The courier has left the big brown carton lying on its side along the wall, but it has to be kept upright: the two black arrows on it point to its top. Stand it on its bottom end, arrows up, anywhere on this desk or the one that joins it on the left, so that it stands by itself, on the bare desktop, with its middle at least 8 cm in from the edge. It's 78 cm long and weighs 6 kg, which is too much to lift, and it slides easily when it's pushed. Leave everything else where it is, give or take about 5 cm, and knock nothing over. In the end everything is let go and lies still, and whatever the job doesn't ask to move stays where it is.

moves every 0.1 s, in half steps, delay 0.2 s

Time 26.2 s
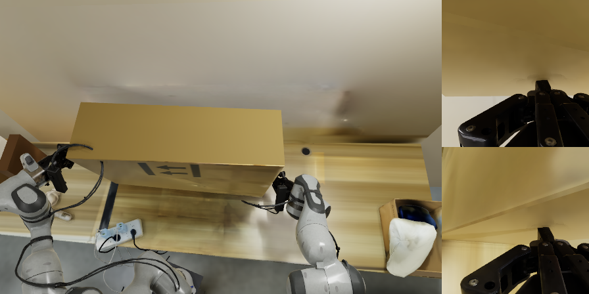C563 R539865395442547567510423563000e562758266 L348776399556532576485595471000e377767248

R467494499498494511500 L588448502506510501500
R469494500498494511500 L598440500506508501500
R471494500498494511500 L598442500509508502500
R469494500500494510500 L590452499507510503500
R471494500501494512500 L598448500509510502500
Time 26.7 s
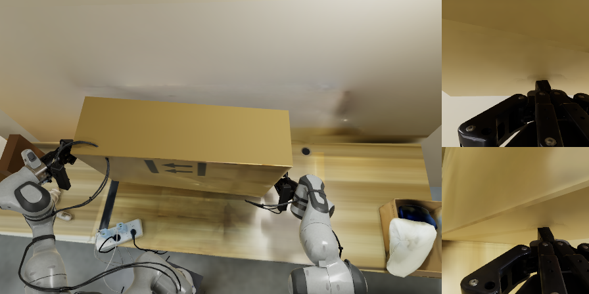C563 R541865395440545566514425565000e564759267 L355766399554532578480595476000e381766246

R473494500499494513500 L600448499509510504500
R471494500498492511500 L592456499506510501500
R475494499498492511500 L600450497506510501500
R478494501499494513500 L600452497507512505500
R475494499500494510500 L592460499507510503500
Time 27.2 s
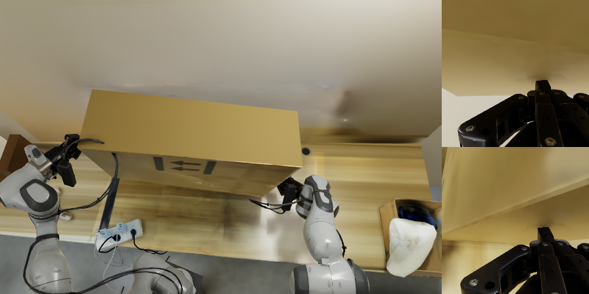C563 R544866395436542565518427566000e566760268 L365755398553530579474595482000e384765243

R478494501500494510500 L600454497505510503500
R480494500498494511500 L602454497507510505500
R478494501498494511500 L591464497505510505500
R482494500498494511500 L600460497505510505500
R484494499498494511500 L600460497505510505500
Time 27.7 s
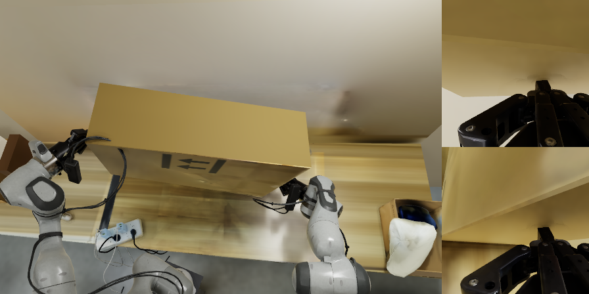C563 R547867395433539564523430567000e567761270 L375744398553528580468594489000e386764241

R482494500500494510500 L591468497505512503500
R484494501501494512500 L598464498507510505500
R488496501499496513500 L600464497508510507500
R486494501500494510500 L589472497505510505500
R488496501500494510500 L595470496505512505500
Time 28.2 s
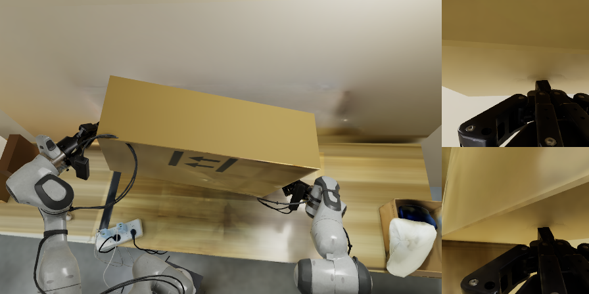C563 R550868395431536562527433569000e569762272 L386734398553526581462592495000e389763240

R490496500500494510500 L595472496506512507500
R490496500500494510500 L591476497505512505500
R494496499500496510500 L596472498505512505500
R496498499498496511500 L596474498506512507500
R494496499500494510500 L587480498506510507500
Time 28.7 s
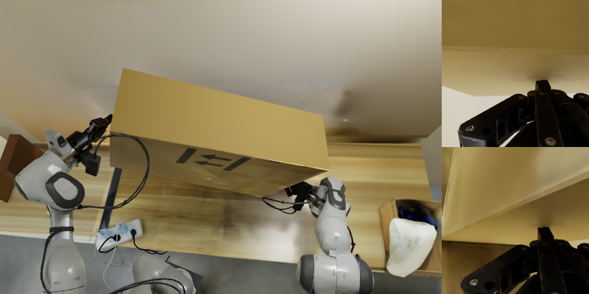C563 R552869395428532561531436570000e572765274 L398724397553523581456590503000e390762240

R496498501500494510500 L591478497506510507500
R498500500498496511500 L591478497506510507500
R498498500500496510500 L585482498504512507500
R500500500500496510500 L592480499504512507500
R502502500500496510500 L590480499504510509500
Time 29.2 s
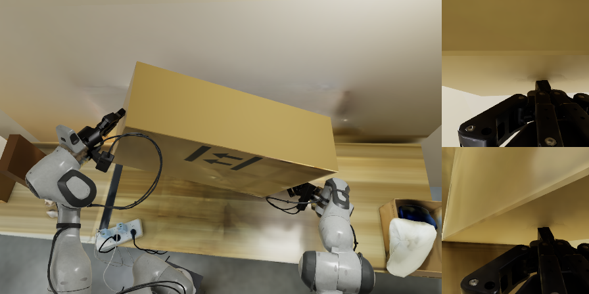C563 R555871394425528560535440572000e574767277 L412715396554520581451586511000e392761241

R502502500500496510500 L584484499504510507500
R504502501500496510500 L585484498504510507500
R506504501500496510500 L585484498506512509500
R506504501500496508500 L582486499506510509500
R516510501500498508500 L588484500504510507500
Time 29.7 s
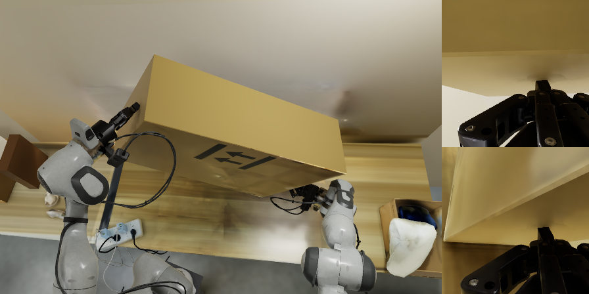C563 R558872394422522558538443573000e577771280 L426707396557519580446582519000e394759244

R525516501500498508500 L586486500504508509500
R529520502500498508500 L580488499504508509500
R541520479506500499500 L580490499504510507500
R544514456512502489500 L578492500504510507500
R543510444514502487500 L576492500504508509500
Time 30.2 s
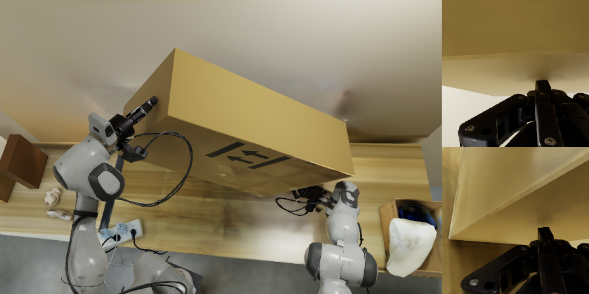C563 R562876393419517556540446574000e581775283 L442699395559517579441576527000e396756247

R540504440514502487500 L584490501504508509500
R536502439514502487500 L582492501504508509500
R532498440514502489500 L576494500504508509500
R526488437514502489500 L570498502502508510500
R520486441512502487500 L564500501502508508500
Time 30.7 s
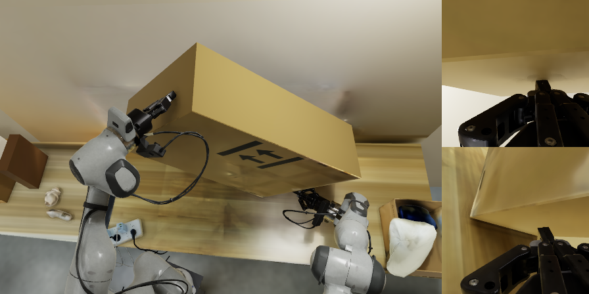C563 R569877378421518558534434567000e583770277 L457693395562516577438570535000e400753251

R516484441512504487500 L558502502502506508500
R515490466507504492500 L541508501501504504500
R513494475505502495500 L529512502499504504500
R512494477507500492500 L521514504
R512490471507502492500 L523514503
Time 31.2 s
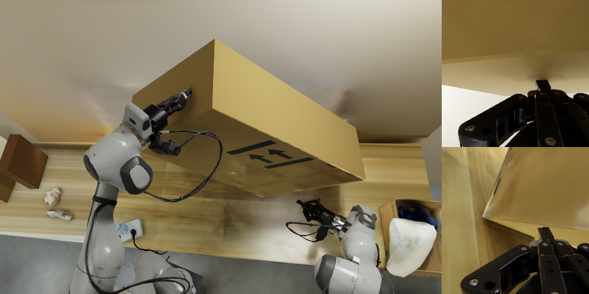C563 R572873365422519560529426561000e584762269 L468689394563516576436566540000e402751255

R513490475505502495500 L525514503
R511496483503502495500 L523514503
R510498490 L519514502498502502500
R510496490503502495500 L519514502
R512496487503502495500 L519514502499504504500
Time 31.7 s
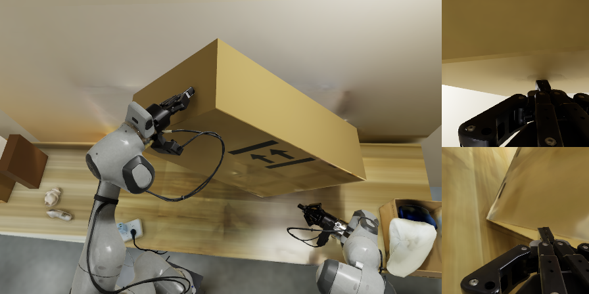C563 R572871359422519560527423558000e584759264 L470689394564516575436565540000e403751255

R512496487503504495500 L519514504
R512498489 L519516504
R512502498 L515516503
R513502503 L513516503
R511504504 L513516503
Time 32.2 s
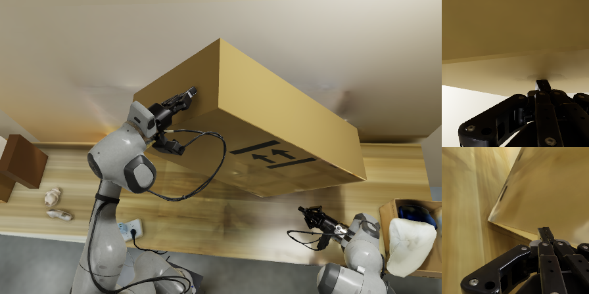C563 R572870356423519561526422557000e583757262 L472688394564516575436564541000e403750256

R511504504 L513516503
R511504504 L513516503
R511504504 L513516503
R509502504 L513516503
R505502503 L513516503
L513516503
L513516503
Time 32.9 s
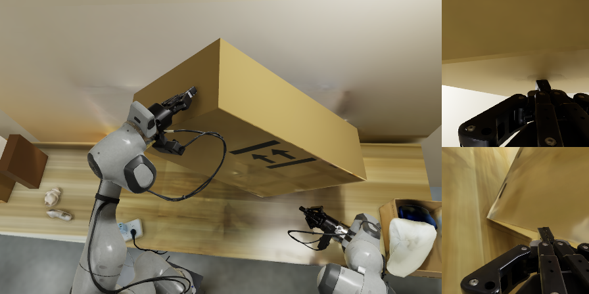C563 R573870356424520562525421556000e583756261 L472688394564516575436564542000e403750256

L513518503
L513518503
L513518503
R498472498505500495500 L513516503
R497442495510500492500 L515516503496500501500
R494420489512500489500 L515516503
R493450487507500492500 L515516503
R494458491507500492500 L517516505
R492448493510498492500 L517514505
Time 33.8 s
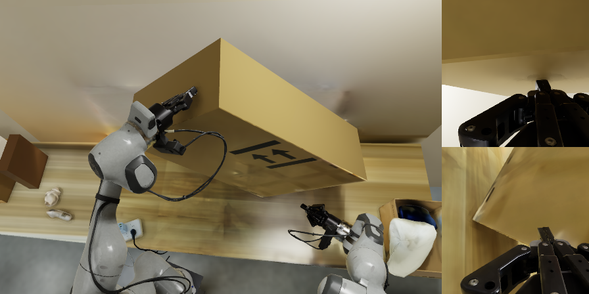C563 R573859356425519563521416550000e581752252 L472688394564516575436565541000e404750256

R494422491512500489500 L521514504
R496450489505500493500 L517514505498502502500
R494458489505500493500 L517514505
R492448491510498492500 L519514504499502504500
R492422490512500489500 L525512503
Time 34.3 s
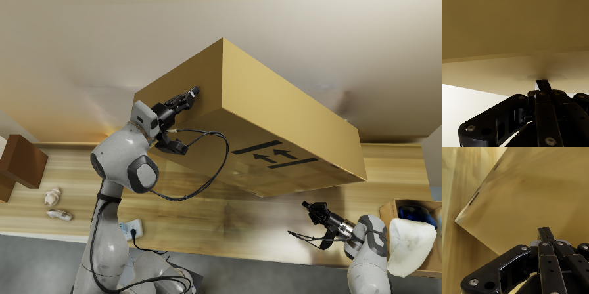C563 R572846355427520565515411543000e578747238 L474688394564516575436565541000e404750256

R494450489505500493500 L521512504
R492460491505500493500 L521512504498502502500
R492450493510498492500 L521512504499502504500
R494424489512500489500 L525510503
R495450487507500492500 L523512503
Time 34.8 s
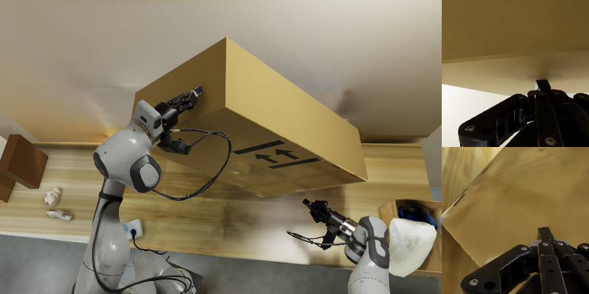C563 R571832354428519566507407535000e575745226 L476687394564517575435563542000e405750257

R494458489507500492500 L521512504499504504500
R492450491509500492500 L521510504
R492424490512500489500 L529508504501504504500
R494452489507500492500 L523510503
R494462491505500493500 L521510504
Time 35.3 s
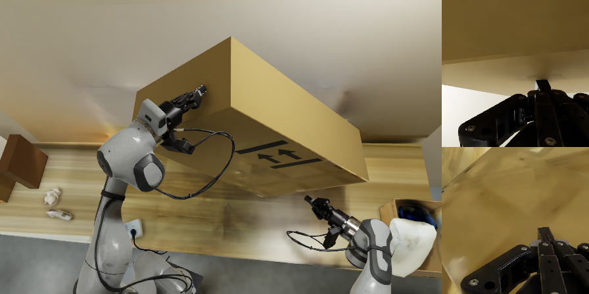C563 R569816352429518568500403526000e572745213 L480686394565517574434561544000e406749258

R494450491509500492500 L521510504499502504500
R491422488510500490500 L529508504
R495452487505500493500 L525508503
R494462491505500493500 L521510504498502502500
R494448493509500492500 L519510504501502504500
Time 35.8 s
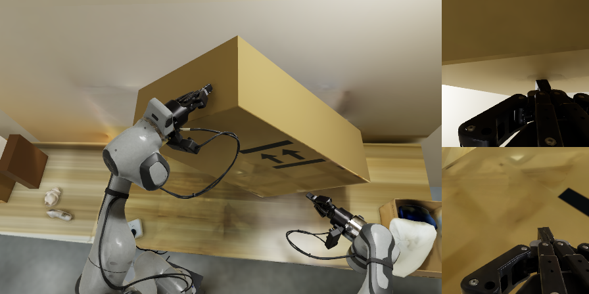C563 R568801350431518570492402518000e569746201 L484685393566517574434560545000e408748260

R492424490510500492500 L525508503
R494452489505500495500 L525508503
R496460491505500495500 L523508503498504502500
R494448493509500492500 L521508504499504504500
R491424488510500490500 L525506503499504504500
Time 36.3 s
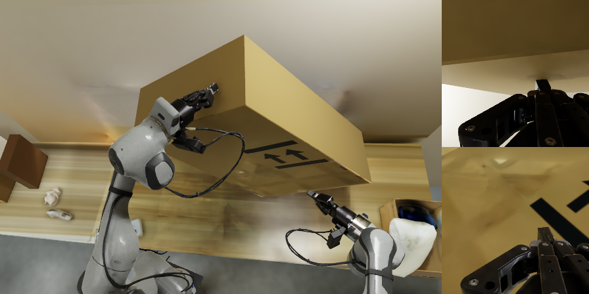C563 R566788348432517571487402511000e566749194 L488684393566517573434559546000e409748261

R494456489505500493500 L521508504
R496460493505500493500 L519508504501502504500
R495448495509500492500 L519508504
R491424494510500490500 L526506505
R494454493505500495500 L521506504
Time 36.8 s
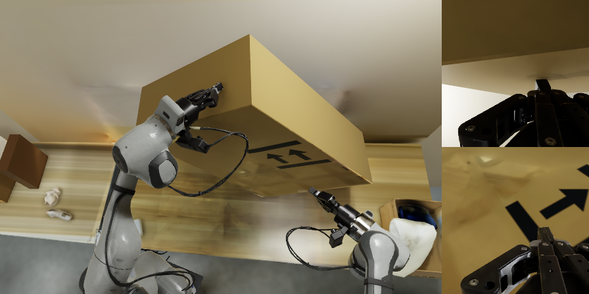C563 R565774347433516572479402503000e565750189 L491683393567518572433557548000e410747263

R495460497505500495500 L517506505500502502500
R495446497509500492500 L513506505
R491422496510500490500 L520506506501502504500
R495454495505502493500 L518506506
R496460499505502495500 L515506505
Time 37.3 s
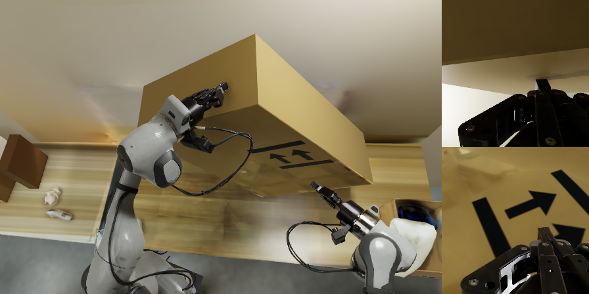C563 R563758346434515574473404495000e563752187 L495683393568518572433555550000e412747264

R496448501509500492500 L511506506
R492422502512500489500 L515506505499502504500
R496454501505500493500 L513506505
R497460507505500495500 L511506506
R498448511509500492500 L509506506
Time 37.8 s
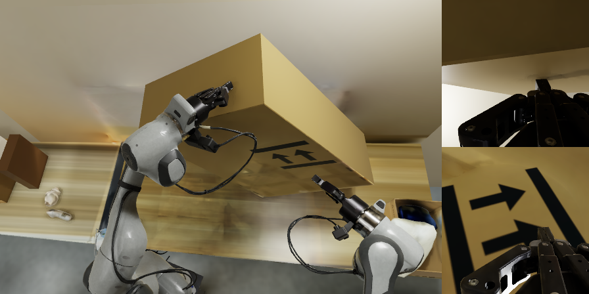C563 R562743346436514575466407488000e563752186 L498682393568518571433554551000e413746265

R494424511510500492500 L511504506
R495456507505500495500 L509506506
R498458511505500495500 L508506507500500502500
R497448515509500492500 L504506507
R494424520510500490500 L506506507
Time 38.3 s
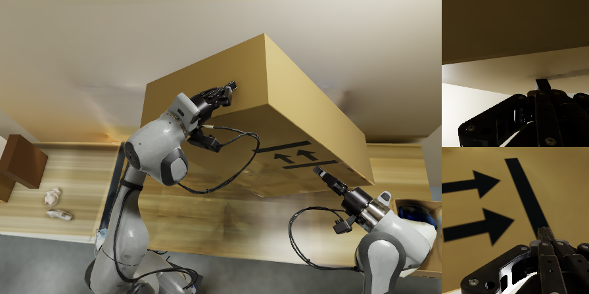C563 R561730348436512576460410481000e563750190 L500682392568519570433554551000e414746266

R497456513505500493500 L506506507
R499458515503500495500 L504506507
R498448519507500494500 L502506508
R496428528509500492500 L502506508
R498458521505500495500 L502506508
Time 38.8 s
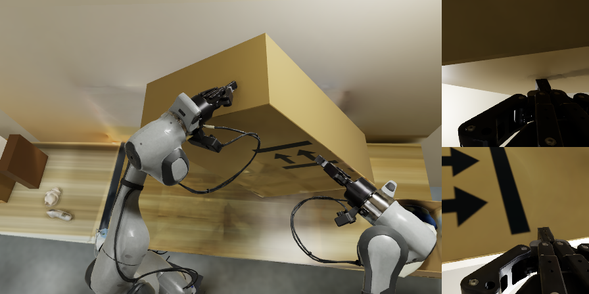C563 R560716352437511577455414475000e564748195 L501682392568519570433553551000e414746266

R498460521505500495500 L501506506
R495450526507500492500 L501506506
R494432538509502492500 L499506506
R496460528503502495500 L499506506
R494466528505500495500 L499506506
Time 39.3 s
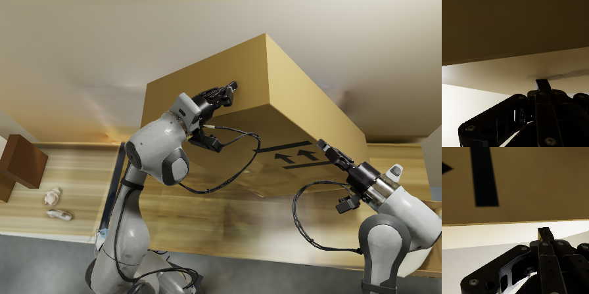C563 R559702358437509577450419469000e566746204 L501682392568519570433553551000e414746266

R489458535509500492500 L499506506
R485442552510500492500 L499506506
R491466537505500495500 L499506506
R489474533503500497500 L499506506
R482474543503500495500 L499506506
